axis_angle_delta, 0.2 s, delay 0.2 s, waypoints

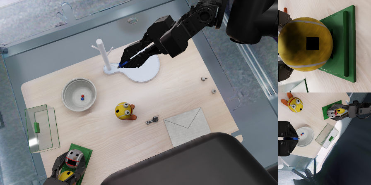R 382 -49 334, 7 74 -67, 85 31 43, 5. L 204 255 39, 58 -48 -65, 64 77 1, 56. Camera 146 8 904, 23 -10 -97, -38 -92 0

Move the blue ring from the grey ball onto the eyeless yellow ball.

right position: 0.1 0.0 0.0; rotation: -0.60 -0.69 0.40 0.1; gripper: 0.0
left position: -0.1 -0.1 -0.1; rotation: -0.80 0.29 0.53 0.1; gripper: 9.2
